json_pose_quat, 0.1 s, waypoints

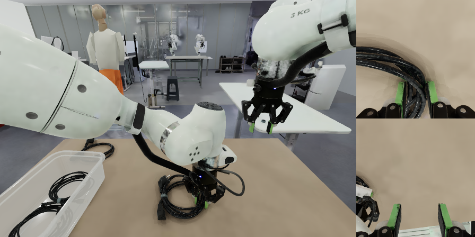R 492 -295 244, 0 -1 -100, -15 -99 1, 44. L 409 -110 13, 0 0 -100, -46 -89 0, 25. Camera 25 -32 507, 90 0 -43, 0 -100 0
{"right": {"position": [0.492, -0.295, 0.244], "rotation": [0.003, 0.997, -0.076, -0.001], "gripper": 0.044}, "left": {"position": [0.409, -0.110, 0.013], "rotation": [0.000, 0.972, -0.235, -0.002], "gripper": 0.025}}

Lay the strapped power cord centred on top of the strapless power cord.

{"right": {"rotation": [0.002, 0.997, -0.076, -0.001]}, "left": {"position": [0.418, -0.099, 0.066], "rotation": [-0.003, 0.972, -0.233, -0.001], "gripper": 0.000}}
